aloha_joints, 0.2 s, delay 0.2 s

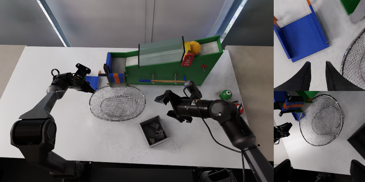R joints 23 70 -60 40 56 35, 246 -78 281, 29 65 -70, -35 -61 -71, 82. L joints 3 100 -65 -10 35 34, 410 316 120, 41 -4 -91, -41 -90 -14, 22. Camera 3 0 875, 46 5 -89, 6 -100 -2
[0.045, 1.754, -1.142, -0.166, 0.616, 0.602, 0.22, 0.395, 1.217, -1.055, 0.691, 0.976, 0.603, 0.83]

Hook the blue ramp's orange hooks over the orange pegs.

[0.153, 1.911, -1.262, -0.279, 0.542, 0.545, 0.22, 0.395, 1.217, -1.055, 0.691, 0.976, 0.603, 0.83]
